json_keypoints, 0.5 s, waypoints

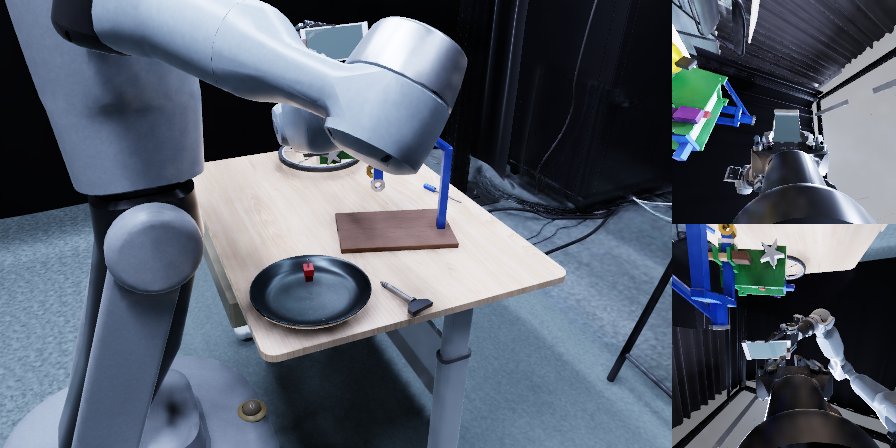R 329 123 375, 30 95 10, -95 31 -8, 21. L 399 152 379, 44 -83 34, 7 41 91, 66. Camera -24 -905 628, 33 81 -49, 93 -38 -1
{"right": {"points": [293.0, 9.1, 363.1, 348.4, 116.7, 376.1, 309.7, 129.3, 372.9]}, "left": {"points": [346.3, 251.6, 338.0, 402.0, 169.3, 417.7, 396.2, 134.4, 339.5]}}

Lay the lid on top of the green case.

{"right": {"points": [304.3, 40.2, 364.8, 359.5, 147.8, 379.2, 320.7, 160.4, 375.7]}, "left": {"points": [346.2, 251.6, 338.1, 401.5, 166.6, 411.7, 396.6, 137.1, 346.0]}}
